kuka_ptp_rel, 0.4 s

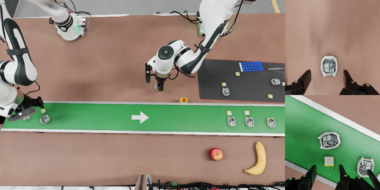R joints -3 20 -3 -112 2 132 -32, 610 -579 139, 0 0 -100, 44 -90 0, 49. L joints -25 28 -19 -117 16 142 35, 434 115 57, 0 0 -100, -100 -1 0, 67. Camera 859 22 1055, -33 -1 -94, 0 100 -2

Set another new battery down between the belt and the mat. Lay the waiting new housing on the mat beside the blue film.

R: PTP_REL {A1 0.03, A2 1.79, A3 0.00, A4 -0.45, A5 0.16, A6 2.17, A7 0.29}
R: GRIP(49.0)
L: PTP_REL {A1 -0.76, A2 2.06, A3 1.04, A4 -0.07, A5 1.00, A6 2.07, A7 -0.70}
L: GRIP(66.1)
